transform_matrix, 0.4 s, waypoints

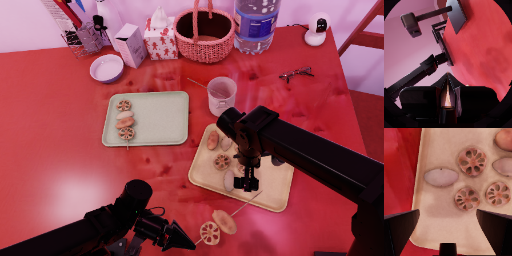R 256 -72 88, -1 0 -100, 100 -8 -1, 82. L 50 62 102, -33 -89 -30, 38 16 -91, 1. Camera 2 -4 778, 48 11 -87, 7 -99 -9
right matrix: 0.079 0.997 -0.007 0.256 0.997 -0.079 0.002 -0.072 0.001 -0.007 -1.000 0.088; gripper: 0.082
left matrix: -0.861 0.385 -0.333 0.050 0.419 0.165 -0.893 0.062 -0.289 -0.908 -0.303 0.102; gripper: 0.001

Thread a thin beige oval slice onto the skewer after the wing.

right matrix: 0.083 0.997 -0.007 0.247 0.997 -0.083 0.002 -0.039 0.001 -0.007 -1.000 0.047; gripper: 0.074
left matrix: -0.860 0.386 -0.333 0.050 0.419 0.164 -0.893 0.062 -0.290 -0.908 -0.303 0.102; gripper: 0.000
